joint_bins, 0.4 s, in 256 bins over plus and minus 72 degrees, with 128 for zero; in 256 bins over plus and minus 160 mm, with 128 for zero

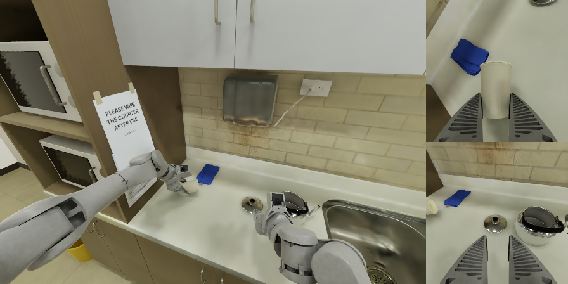R joints -70 -7 -13 -143 37 -66 -49, 496 -164 165, 76 -8 -64, -10 -99 0, 45. L joints 5 34 53 -71 12 28 -47, 723 178 77, 47 -23 -85, -88 -23 -42, 57. Base. Camera 54 22 732, 87 1 -49, 0 -100 -1

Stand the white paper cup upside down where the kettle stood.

128 128 128 128 128 128 128 99 127 137 143 104 151 133 128 118 128 128 128
